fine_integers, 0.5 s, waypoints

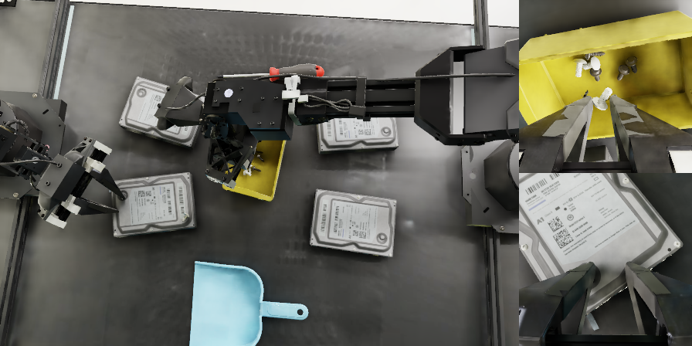R 95 -255 44, 29 65 -71, 91 -41 0, 21. L -1 -22 70, 7 13 -99, -94 33 -2, 11. Camera 175 22 774, -20 -3 -98, -7 100 -1
9493,-25546,4355,-21561,-14010,-8976,2065,-138,-2216,7015,-17418,24498,999,1062

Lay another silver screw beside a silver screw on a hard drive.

9406,-25732,4096,-21702,-14125,-8757,2044,4476,-12801,7294,-19213,26851,-5992,0
